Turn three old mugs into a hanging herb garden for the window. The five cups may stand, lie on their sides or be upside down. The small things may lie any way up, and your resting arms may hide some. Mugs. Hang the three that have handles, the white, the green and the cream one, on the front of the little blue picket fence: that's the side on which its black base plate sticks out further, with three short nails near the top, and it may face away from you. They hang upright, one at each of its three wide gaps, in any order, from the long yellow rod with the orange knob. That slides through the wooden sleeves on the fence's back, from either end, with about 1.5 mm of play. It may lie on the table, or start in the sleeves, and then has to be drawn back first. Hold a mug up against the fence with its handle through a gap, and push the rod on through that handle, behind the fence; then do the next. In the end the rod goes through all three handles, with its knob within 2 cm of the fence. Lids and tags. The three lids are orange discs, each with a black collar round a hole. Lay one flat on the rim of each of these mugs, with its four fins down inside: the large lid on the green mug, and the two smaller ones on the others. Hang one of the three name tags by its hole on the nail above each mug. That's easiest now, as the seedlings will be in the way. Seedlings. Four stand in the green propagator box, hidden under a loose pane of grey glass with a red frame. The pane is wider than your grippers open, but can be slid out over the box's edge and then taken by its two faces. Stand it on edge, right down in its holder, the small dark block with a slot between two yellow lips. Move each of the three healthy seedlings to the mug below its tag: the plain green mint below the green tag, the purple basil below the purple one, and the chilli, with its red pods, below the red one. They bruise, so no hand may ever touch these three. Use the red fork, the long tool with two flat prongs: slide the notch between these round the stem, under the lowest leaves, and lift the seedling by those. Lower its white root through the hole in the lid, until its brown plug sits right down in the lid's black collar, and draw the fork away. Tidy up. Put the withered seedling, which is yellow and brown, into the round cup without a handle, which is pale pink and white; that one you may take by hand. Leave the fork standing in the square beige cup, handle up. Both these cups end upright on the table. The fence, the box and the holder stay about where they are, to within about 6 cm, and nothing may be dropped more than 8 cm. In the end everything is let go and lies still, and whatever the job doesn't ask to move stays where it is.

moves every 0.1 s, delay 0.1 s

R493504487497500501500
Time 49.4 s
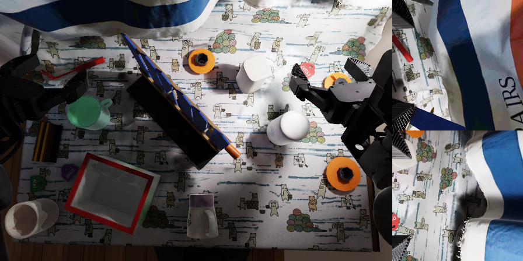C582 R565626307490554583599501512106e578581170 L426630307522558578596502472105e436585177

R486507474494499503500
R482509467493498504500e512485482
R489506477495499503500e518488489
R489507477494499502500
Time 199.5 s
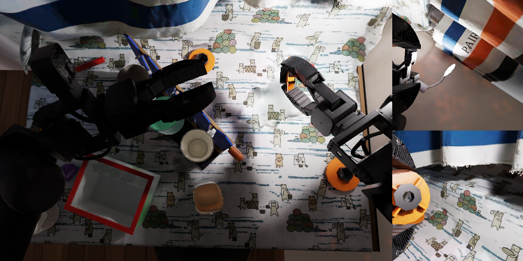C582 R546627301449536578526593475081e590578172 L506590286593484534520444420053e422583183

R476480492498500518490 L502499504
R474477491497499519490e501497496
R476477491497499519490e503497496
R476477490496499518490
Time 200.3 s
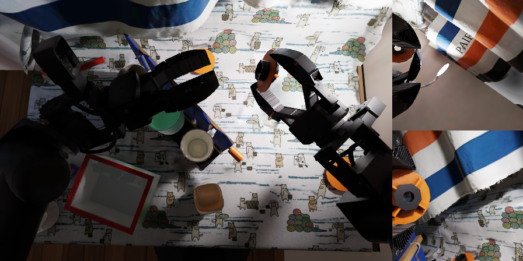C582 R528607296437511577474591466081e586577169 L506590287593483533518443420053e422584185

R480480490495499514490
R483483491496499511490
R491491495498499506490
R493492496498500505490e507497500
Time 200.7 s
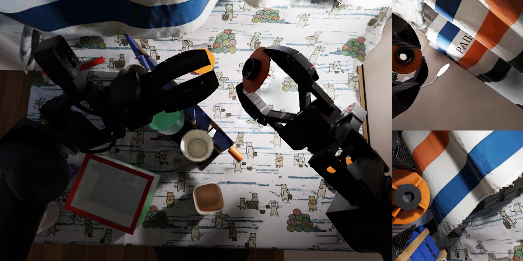C582 R522600293434504575461584462081e587576167 L506590287593483533518443420053e422584185

R492491496498500506490e508496499
R490491494498499506490
R492493496498499505490
R494494496498500504490
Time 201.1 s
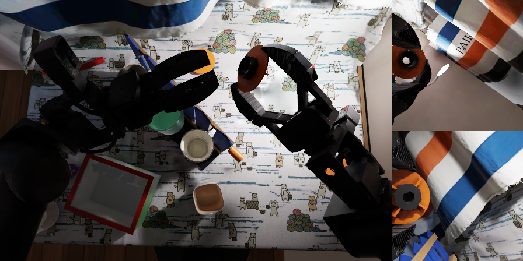C582 R520597292434502575456580460081e588575167 L506590287593483533518443420053e422584185

R494494497498500504490
R494494497498500504490e504498499
R494494497499500503490e506497500
R495496496499499502490
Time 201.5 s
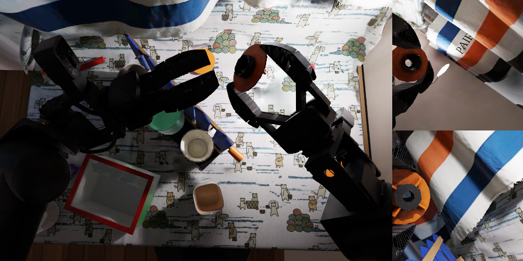C582 R518594291434500575451577458081e589575167 L506590287593483533519443420053e422584185

R497498498
R498500499
R498500499
hold
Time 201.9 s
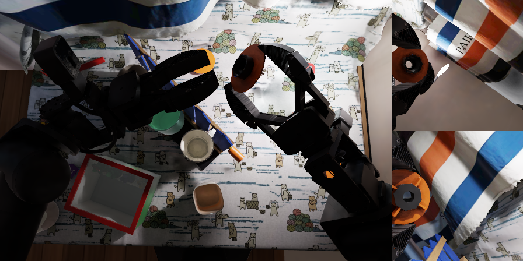C582 R517594291434500575451576457081e589575167 L506590287593483533519443420053e422584186

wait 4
L508501502499500499500
L516502504498501499500
L514501503
L511500503
L511501502
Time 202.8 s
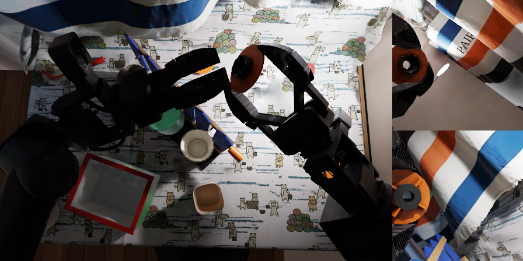C582 R517594291434499575451576457081e589575167 L511590288593483533518442421053e424585188

L512501501
L508501501e497500505
L506500501e495500505
L506501500
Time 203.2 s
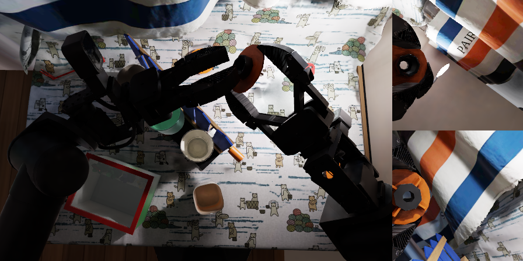C582 R517594291434500575451576457081e589575167 L514590289593483533518442421053e425586189

L508500500
L508500501
L508500501
L504501501
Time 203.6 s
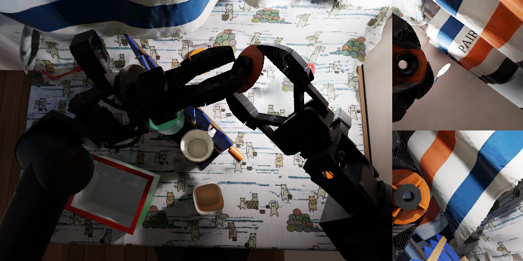C582 R517594291434500575451576457081e589575167 L517591289593483533517442421053e425586190

Le497500503
L500500501500500500460e496499502
L501500500500500500460
L501500500500500500460
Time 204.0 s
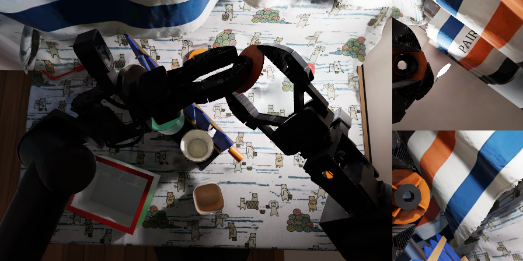C582 R517594291434500575451576457081e589575167 L517591289593483533518442421038e425587191

L501499499500500500463
L501499499500500500463
L501499499500500500463
hold
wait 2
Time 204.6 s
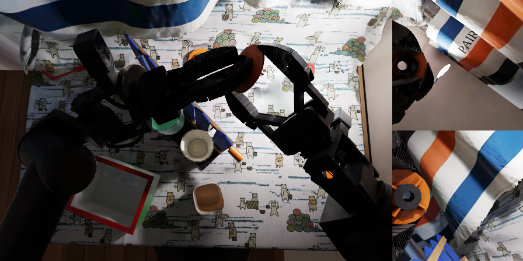C582 R517594291434499575451576457081e589575167 L517591289593483533518442421038e425587191

hold
R500500500500500500521
R500500500500500500521
R500500500500500500519
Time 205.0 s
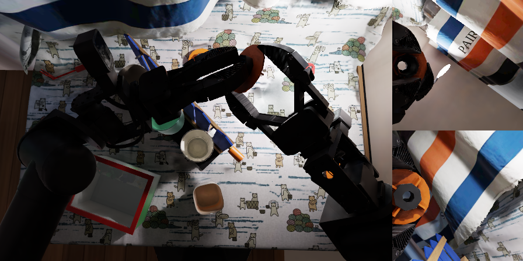C582 R517594291434500575451576457091e589575167 L518591289593483533518442421038e425587191

R500500500500500500510
hold
hold
hold
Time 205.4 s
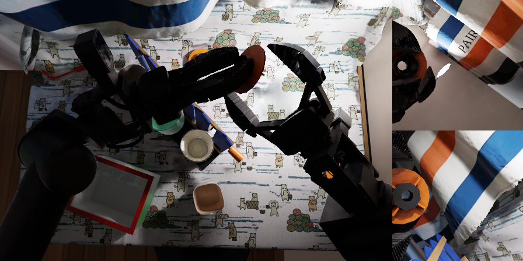C582 R517594291434500575451576457102e590573166 L518590289593483533517442421038e425587191

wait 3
R509500490
R518500480
R524502475
R524502475
R521506480499505496500
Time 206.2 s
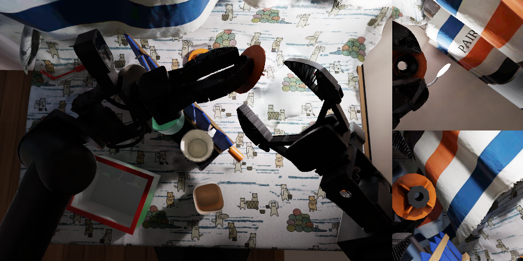C582 R525593282434499575450575457102e592567160 L518591289593483533518442421038e424586190

R518510485498510493500 Le494499503
R516513489497512491500 L485503498501498506490e482492496
R516516492497512489500 L471505496502497513490
R512511495498508493500 L474502496502497511490
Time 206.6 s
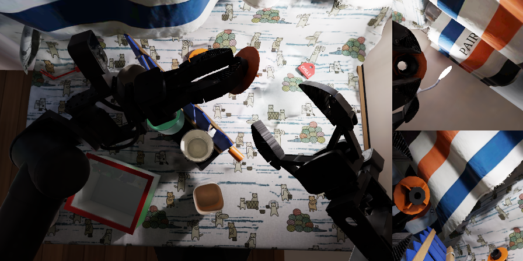C582 R531598277444508583454580462102e589559152 L514592289593488535522443421038e421584189

R512512494498506492500e500486491 L474502496502497511490
R516517493497507487500e502483491 L469505495502496513490
R510513493497504490500 L475503496502496510490
R512512493497502490500 L476504495501496511490
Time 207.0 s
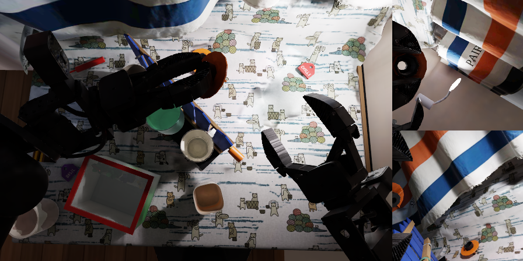C582 R536604275455519587464585463102e587553146 L501593287592503540537451421038e410577184

R518517491496502485500 L469506495501496514490
R515513493497502490500e508488497 L477503497501497510490
R515511493497501490500e512488499 L477505497501497511490e491486488
R517516489495499485500 L470507496501496514490
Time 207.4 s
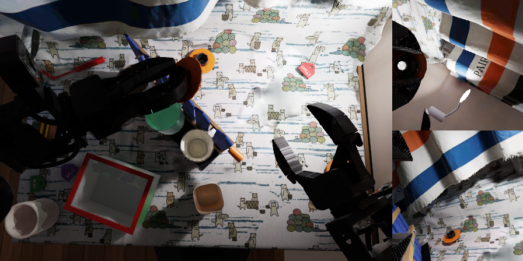C582 R542610272461529587476588460102e587549144 L492596286588516544547457422038e405571179

R513511492496500490500 L477504498501497510490
R515511492497501490460 L479508497500497511490
R521517490495501484460 L474514497500496515490
R524520489494501483460e505490498 L469517499499496517490
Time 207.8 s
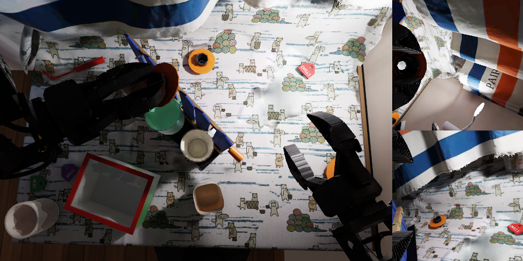C582 R549617267469544584496588453081e588545143 L480600285580533550559469426038e401564175

R522519491495500484475e506493500 L469518500499495516490
R511513493496499490490 L480510501500497510490
R512511493496500490500 L487515504499498510490
R518515491496500486500 L485525509498497514490
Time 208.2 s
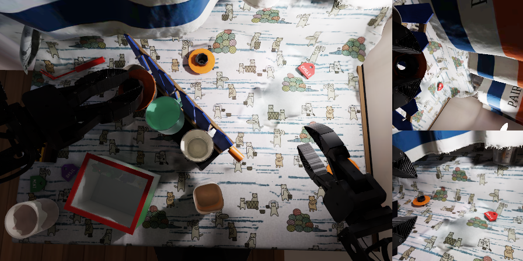C582 R556623265477553581511585448057e589543142 L471607286571547553567478429038e398560173

R514511493497500490500 L491518507499498510490
R513512492496500491500e506498501 L494517511500498508490e499509513
R516514490495500489500e506498502 L491524517499496511490
R513513490496499490500 L492523517499497510490
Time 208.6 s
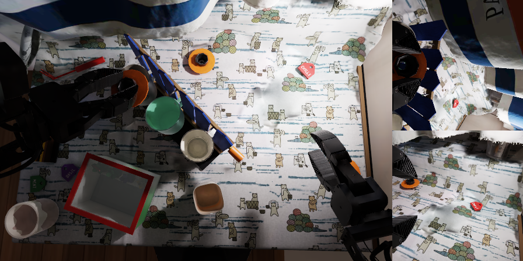C582 R563628261488562578527577443056e588542142 L465618291558560556575490434038e397562180

R514513491496499490500 L496519521500498508490
R516514491495500488500 L496522526500497508490
R515513492495500489500 L497520528500497508490
R517515491495500487500e502505503 L500510516500499505490
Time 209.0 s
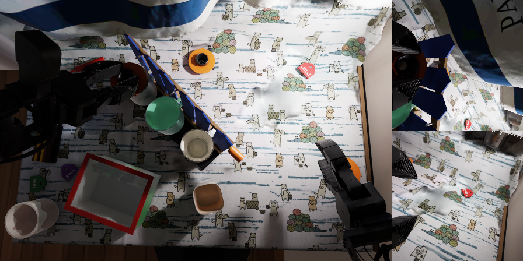C582 R569634257497568573539568438056e588543142 L462627300547567557578498437038e397568188

R522518490494499484500e502507504 L502501506
R521521489493499484500
R523520489494499483500
R523520488494499483500
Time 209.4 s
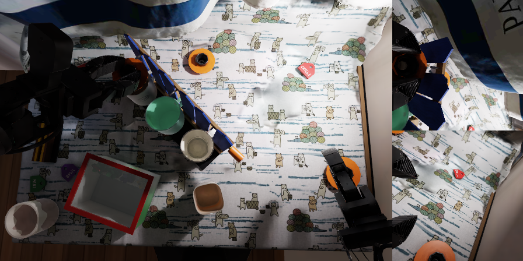C582 R578641253514573567555550433056e587545143 L463627301547567557578499437038e398570192

R522520488493499484500
R522519488493499483500e503513507
R523518488493499483500e504513508
R512512494496499491500
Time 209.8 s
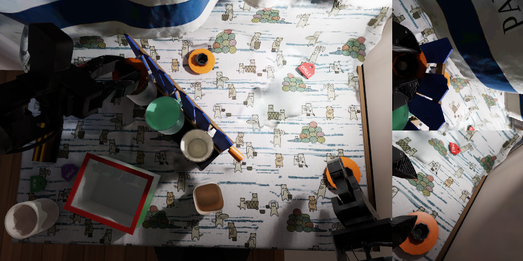C582 R588649247532574559566527430056e586549144 L463627301547567558578500437038e397570192

R511510496497500492500
R514511494496499489500
R513513493496499490500e502510507
R507508496498500495500e506507506
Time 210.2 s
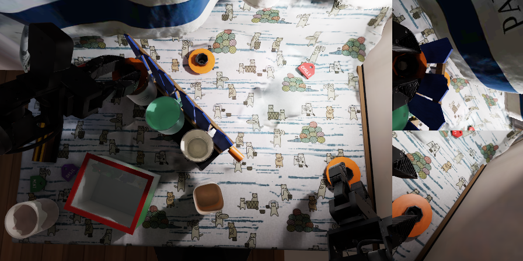C582 R593653244542572555569514429056e586553146 L463627301547567558578500437038e397570192

R506506498499500496500
R507506498498500494500
R507507497498500494500
R505506498499500496500
